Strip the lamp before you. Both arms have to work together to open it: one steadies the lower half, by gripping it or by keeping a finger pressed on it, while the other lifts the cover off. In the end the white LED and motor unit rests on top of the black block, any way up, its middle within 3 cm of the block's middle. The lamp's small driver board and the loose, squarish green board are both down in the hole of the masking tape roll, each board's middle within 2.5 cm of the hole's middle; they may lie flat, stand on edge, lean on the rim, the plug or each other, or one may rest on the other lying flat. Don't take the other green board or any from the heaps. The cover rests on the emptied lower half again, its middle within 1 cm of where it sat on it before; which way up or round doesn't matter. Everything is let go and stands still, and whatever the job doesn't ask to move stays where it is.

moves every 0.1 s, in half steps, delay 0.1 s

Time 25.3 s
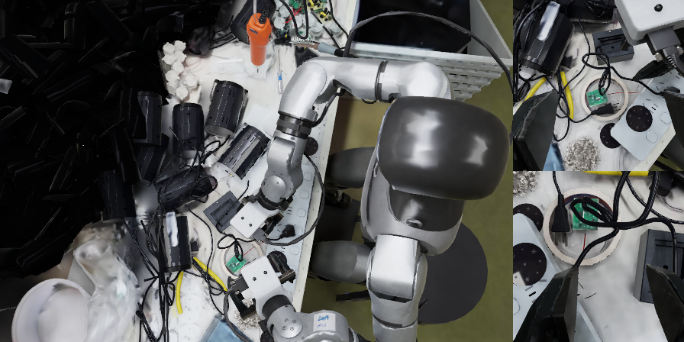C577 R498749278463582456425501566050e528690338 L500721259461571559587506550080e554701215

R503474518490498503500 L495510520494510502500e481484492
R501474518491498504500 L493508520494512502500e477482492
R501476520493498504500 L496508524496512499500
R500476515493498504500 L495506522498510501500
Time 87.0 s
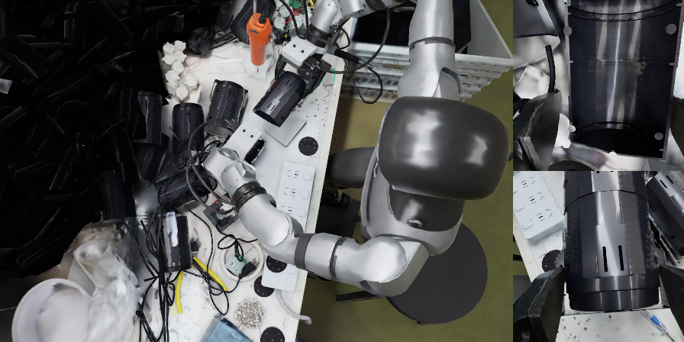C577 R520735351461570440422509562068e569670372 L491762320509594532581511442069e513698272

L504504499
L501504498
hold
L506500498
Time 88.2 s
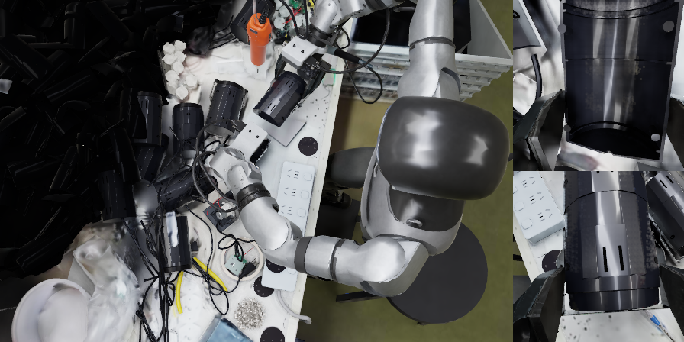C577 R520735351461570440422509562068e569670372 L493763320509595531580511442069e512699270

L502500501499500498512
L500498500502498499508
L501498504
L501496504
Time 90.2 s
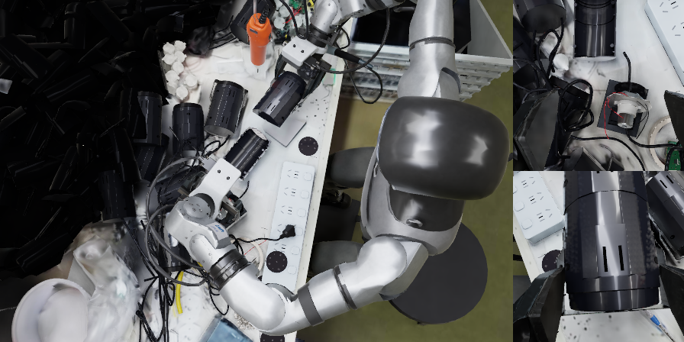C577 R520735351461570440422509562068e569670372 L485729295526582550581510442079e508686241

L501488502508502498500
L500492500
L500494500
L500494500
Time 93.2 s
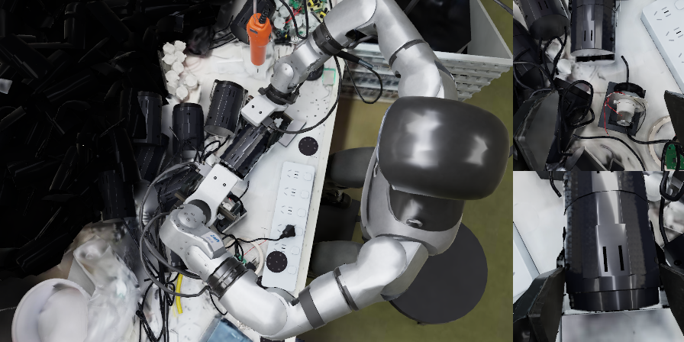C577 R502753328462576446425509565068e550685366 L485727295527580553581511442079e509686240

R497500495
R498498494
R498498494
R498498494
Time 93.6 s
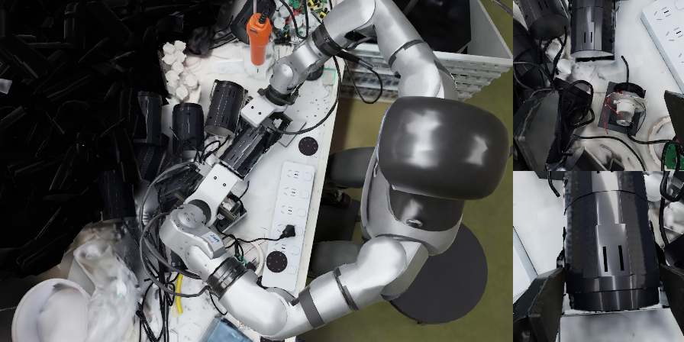C577 R501753328462576446424508565068e550685366 L485727295527580553581511442079e509686240

R499498496
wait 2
R498510499
R497522497
R498524501
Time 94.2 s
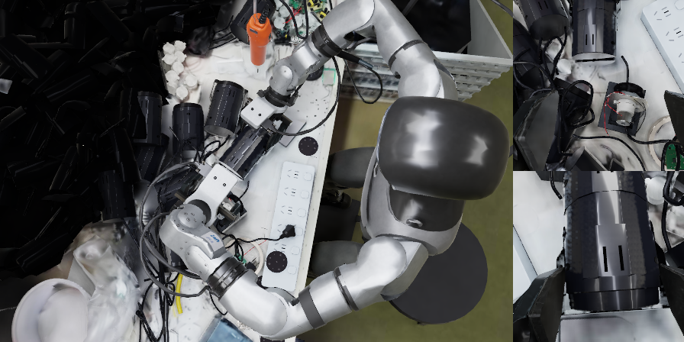C577 R501754327462575445424508564068e550686365 L485727295527580553581511442079e509686240

R502522506
R502516506
R501516504
R503512503
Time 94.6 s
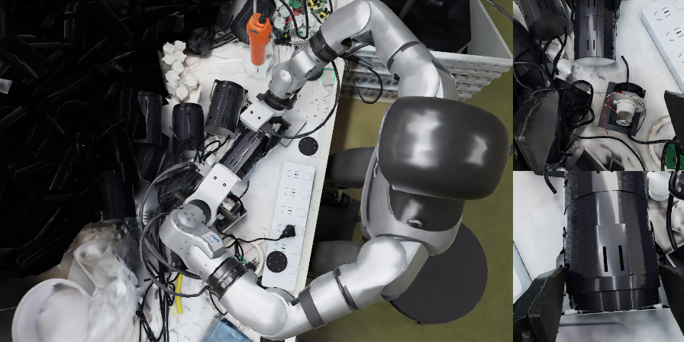C577 R501757327462575446424507564068e549688364 L485727295527580553581511442079e509686240

R503506503
R503504503
R503502503
R503502503499500498514
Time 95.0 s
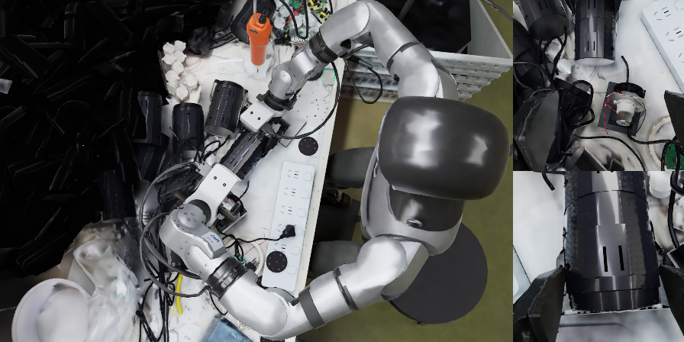C577 R501758327462575446424507564068e549689364 L485727295527580553581511442079e509686240

R503502503499500498512
R503502503499500498509
R503504503
R503502503
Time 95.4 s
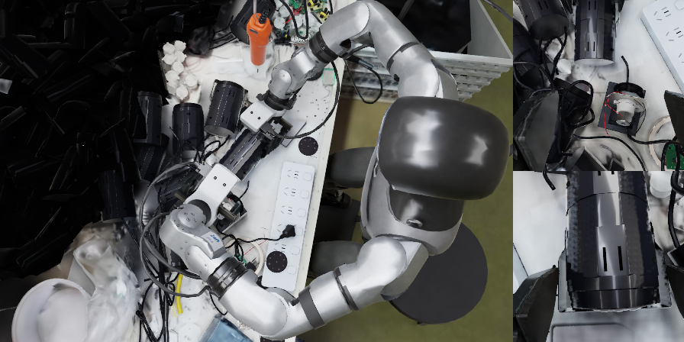C577 R501758327462575445424508564079e549689364 L486727295527580553581511442079e509686240

R501502502
hold
hold
R500484500
R500466500
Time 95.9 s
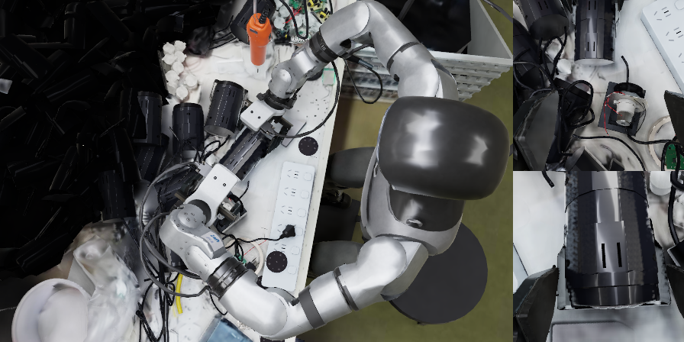C577 R501758328462575446424508564079e549688364 L486727295527580553581511442079e509686240

R499454498
R499450496
R498450494
R497448495
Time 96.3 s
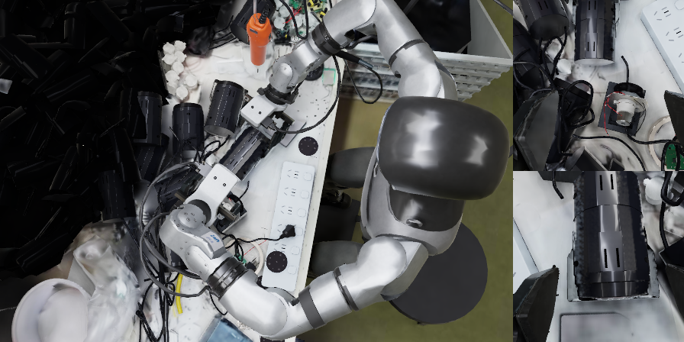C577 R502750328463576446423508564079e550683366 L486727295527580553581511442079e509686240

R497466495
R497482497
R495492497
R494494500
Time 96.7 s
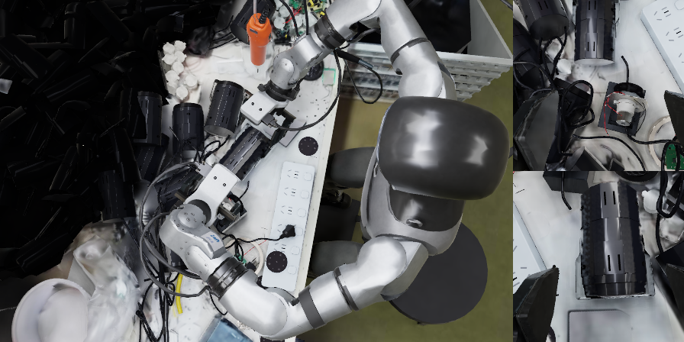C577 R502747328464575445423509563079e551680367 L486727295527580553581511442079e509686240

R494494500
R492494500
R494494500
R496496501
hold
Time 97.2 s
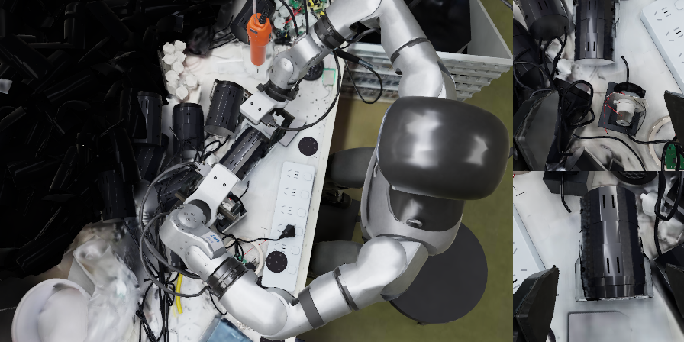C577 R501746328463575445423509564079e551680367 L486727295527580553581511442079e509686240

hold
hold
hold
hold
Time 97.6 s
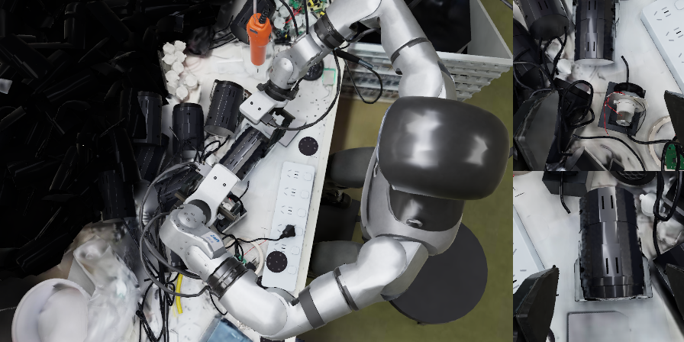C577 R501746328463575445424509564079e551680367 L486727295527580553581511442079e509686240

hold
hold
hold
hold
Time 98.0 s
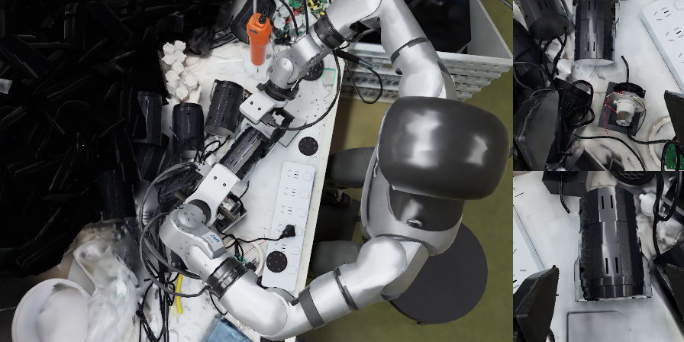C577 R501746328463575445424508564079e551680367 L486727295527580553581511442079e509686240

hold
hold
hold
hold
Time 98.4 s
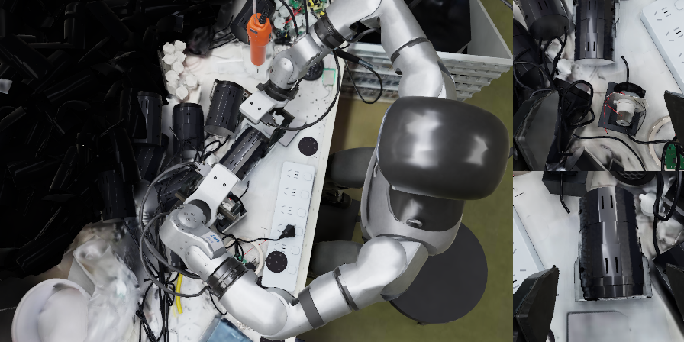C577 R501746328463575446424508564079e551680367 L486727295527580553581511442079e509686240

done
